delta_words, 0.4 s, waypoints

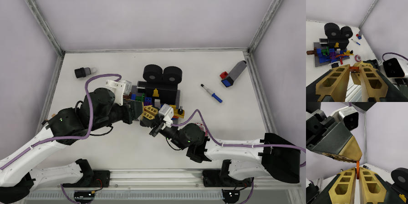R -45 649 336, -79 -26 56, 57 6 82, 5. L -62 621 344, 67 50 56, 74 -48 -46, 21. Camera 966, -2 87 49, 100 2 0

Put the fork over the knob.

R right 0 open 13 L tipaway 0 close 21
